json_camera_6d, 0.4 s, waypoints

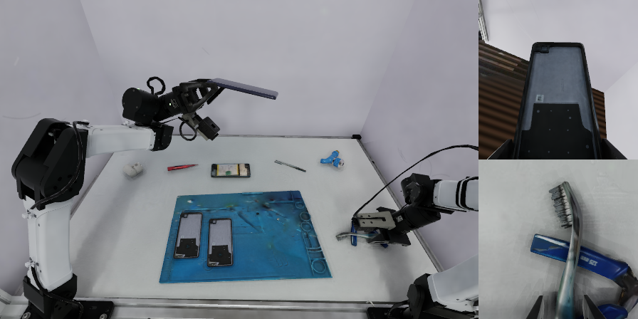R 397 231 712, -35 58 73, 1 -78 63, 33. L -50 -172 551, 90 -24 -35, 24 -39 89, 74. Camera 656, 1 -76 -65
{"right": {"position": [0.397, 0.231, 0.712], "rotation": [-0.935, -0.232, -0.269, 0.014, -0.780, 0.625], "gripper": 0.033}, "left": {"position": [-0.050, -0.172, 0.551], "rotation": [0.351, 0.887, 0.299, 0.242, -0.394, 0.887], "gripper": 0.074}}

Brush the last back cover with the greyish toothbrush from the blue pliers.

{"right": {"position": [0.395, 0.231, 0.714], "rotation": [-0.926, -0.243, -0.288, 0.010, -0.781, 0.624], "gripper": 0.032}, "left": {"position": [-0.050, -0.172, 0.551], "rotation": [0.351, 0.887, 0.299, 0.242, -0.394, 0.887], "gripper": 0.063}}
